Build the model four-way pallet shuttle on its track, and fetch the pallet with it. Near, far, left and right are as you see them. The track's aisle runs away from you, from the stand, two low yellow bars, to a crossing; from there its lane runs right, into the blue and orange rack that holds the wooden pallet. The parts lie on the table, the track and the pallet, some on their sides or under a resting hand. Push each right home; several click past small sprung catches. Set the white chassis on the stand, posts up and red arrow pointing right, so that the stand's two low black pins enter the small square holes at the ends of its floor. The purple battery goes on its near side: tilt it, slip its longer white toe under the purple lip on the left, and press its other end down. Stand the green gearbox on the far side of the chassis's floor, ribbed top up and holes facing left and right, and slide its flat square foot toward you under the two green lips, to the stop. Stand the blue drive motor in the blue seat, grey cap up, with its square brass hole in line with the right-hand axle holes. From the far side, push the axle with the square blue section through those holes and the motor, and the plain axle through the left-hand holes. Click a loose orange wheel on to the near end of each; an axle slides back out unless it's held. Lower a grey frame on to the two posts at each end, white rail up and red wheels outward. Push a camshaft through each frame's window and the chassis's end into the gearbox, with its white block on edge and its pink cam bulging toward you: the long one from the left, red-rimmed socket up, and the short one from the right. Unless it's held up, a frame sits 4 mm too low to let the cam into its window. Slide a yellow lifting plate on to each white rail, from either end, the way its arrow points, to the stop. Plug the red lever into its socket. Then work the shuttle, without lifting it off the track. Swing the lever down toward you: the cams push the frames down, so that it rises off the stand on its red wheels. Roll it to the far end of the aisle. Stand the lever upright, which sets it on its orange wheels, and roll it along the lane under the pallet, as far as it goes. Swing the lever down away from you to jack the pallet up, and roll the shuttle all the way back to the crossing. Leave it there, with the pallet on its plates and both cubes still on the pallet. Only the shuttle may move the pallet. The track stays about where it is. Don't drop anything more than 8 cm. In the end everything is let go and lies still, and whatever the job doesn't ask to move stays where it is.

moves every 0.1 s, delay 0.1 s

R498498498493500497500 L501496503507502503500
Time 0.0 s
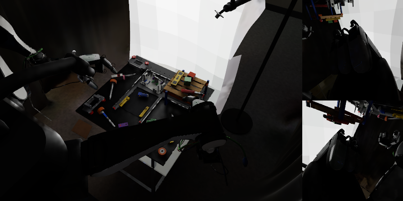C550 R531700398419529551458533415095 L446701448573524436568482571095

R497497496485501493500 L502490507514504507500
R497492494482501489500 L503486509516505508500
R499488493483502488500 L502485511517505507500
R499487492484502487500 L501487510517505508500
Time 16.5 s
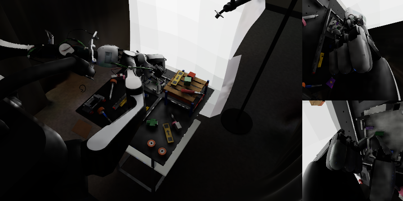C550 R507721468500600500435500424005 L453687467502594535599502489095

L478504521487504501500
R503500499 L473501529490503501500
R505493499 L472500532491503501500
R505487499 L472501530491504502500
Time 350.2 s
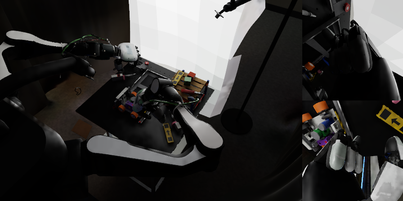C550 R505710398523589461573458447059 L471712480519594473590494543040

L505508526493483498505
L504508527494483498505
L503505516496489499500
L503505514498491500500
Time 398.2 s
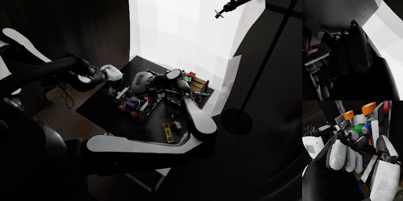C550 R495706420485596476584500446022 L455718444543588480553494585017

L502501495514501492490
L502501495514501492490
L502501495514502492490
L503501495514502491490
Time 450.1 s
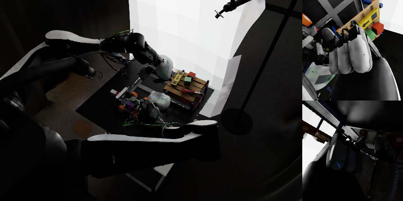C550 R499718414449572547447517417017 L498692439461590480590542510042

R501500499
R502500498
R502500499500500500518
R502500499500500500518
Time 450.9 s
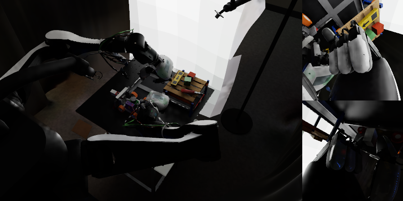C550 R497717414447570547449518416025 L498692439461590480590542510042

R509501499499503498505
R509502499499503499505
R509502498
R509502498
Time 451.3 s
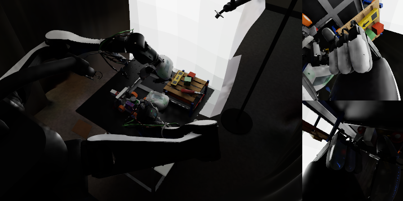C550 R497718414447571547448517416026 L498692439461590480590542510042

R510502498
R509501499
R509501499
R509502498
R509502498
R509501499
R509501499
R509501499
R509502498
R509502498
R509502499
R509501499
R509501499
R510501499
R510502498
R509502498
R510501499
R510501499
R509501499
R514495494 L504500501504501494500
R518488490 L509501503508503487500
R520483488499502498500 L512501504510505484500
R521481489500503497500 L511503504510505484500
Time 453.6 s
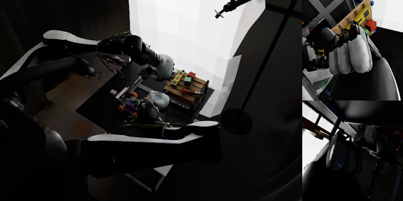C550 R498714412446570546449516415026 L502692440474596488596528510042

R519487491504497496505 L511502505509505483496
R516493492507490496505 L512502505509506483500
R517500490506486493507 L513502505508508483500
R520501491506486492506 L513502506508509484500
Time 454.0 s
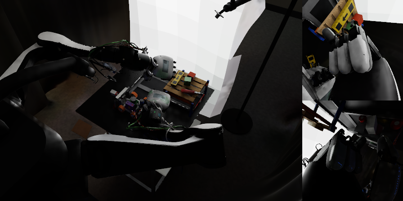C550 R497710409439566543462523411027 L508692441497600500600503505042

R519499493505485492507 L515502506508511486500
R518499493504485491507 L516502508509513487500
R518499493503485492508 L517503507508516490500
R518499494502484492507 L517503509510517493500
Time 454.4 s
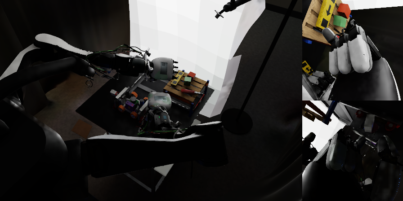C550 R497710406432566532485529406030 L515693442516598508598485486042

R519499494502484491507 L516502509507515496495
R519498495501484491506 L515502508507514499495
R518497495500484492507 L516503506507514503500
R517497496500484491507 L517501507512515505500
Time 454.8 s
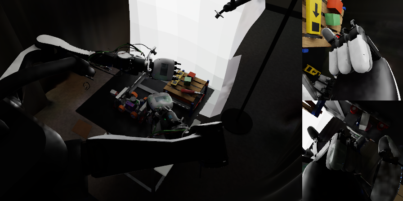C550 R498710403429569513510528405033 L520695445520597510593484467038

R517497496499484490508 L519500508513515508500
R515496496498484490507 L520499505511514510500
R515496496498485489508 L515499503508509507500
R515496495497485489507 L508499499503503502500
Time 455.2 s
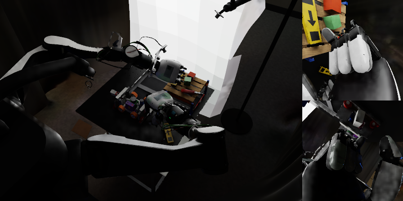C550 R499709400435575492535521409036 L526695448513597522587500451038

R514496495496487487507 L503500498
R514496496496488486506
R512496495497490485505
R511496494497491484505
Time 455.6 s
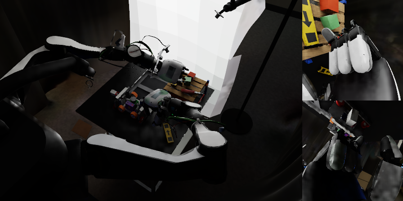C550 R501709397449582474553506415038 L527695447513597522587500450038

R509497496499495489505
R508497497500496489505
R507497494498498489505
R507497495499497489505
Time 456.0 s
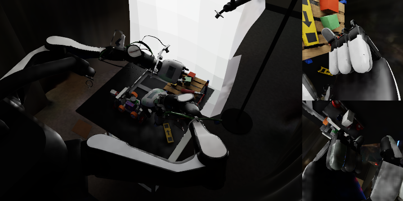C550 R502708395464587468558494419038 L527695447513597522587500450038

R507498494500498488505
R508498493499499486500
R507498493500499488500
R507499497501499493500
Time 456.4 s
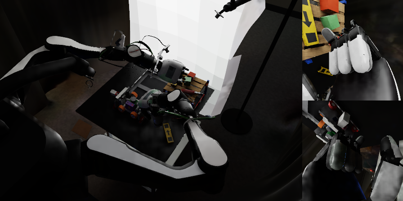C550 R502707393479591465558483420038 L527695447513597522587500450038

R506500497
R506500497
R506500497
R506500497
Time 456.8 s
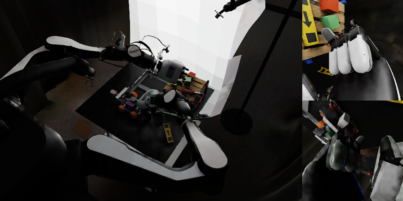C550 R503707393480592466558483420038 L527695447513597522587500450038

R505500497
R505500497
R505500497
R505500498
R505500497
R504500498
R504500498
R504500498
R504500498
R504500498
R503500499
R503500499
R503500499
R503500499
R502500499
R502500499
R502500499
R502500499
R502500499
R502501499
R502501499
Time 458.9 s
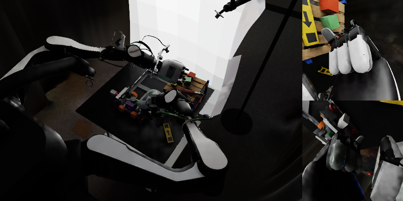C550 R503707392480592466557483420038 L527695447513597522587500450038

hold
hold
hold
L501503499495500503500
L502506498490500506500
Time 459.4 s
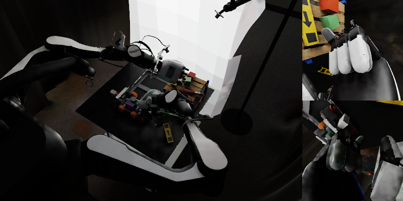C550 R503707392480592466557483420039 L527695447511597520587500451038

L503504499491500505500
L504503498492500504500
L504505496490500505500
L504505497491500505500
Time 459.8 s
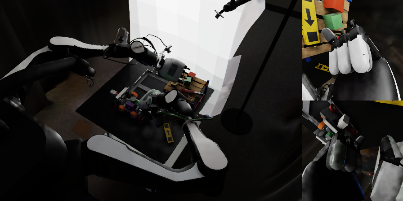C550 R504707392480592466557483420039 L527698447503600507587500451038

L504504498494500503500
L503505498496500502500
L502505498497500501500
L501506499
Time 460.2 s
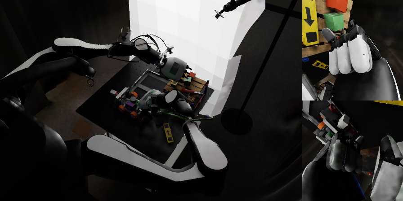C550 R504707392480592466557483420039 L528699447501600500587500452038

L501508499
L500508499
L500507498
L500507499
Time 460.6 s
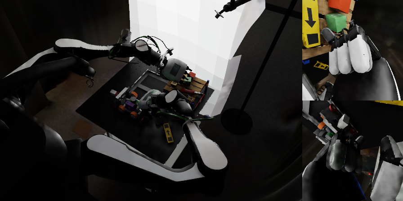C550 R504707392480592466557483420039 L528701446500600500587499451038

L500507499
L500505499
hold
hold
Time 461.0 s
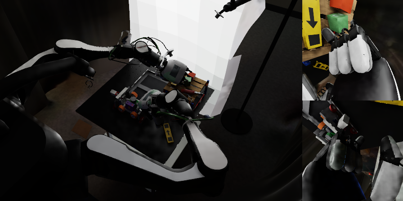C550 R504707392480592466557483420039 L528702446501600500587499451038

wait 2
L500501499500500501464
L499501499500500501464
L500500499500501500478
L500500500500500500479
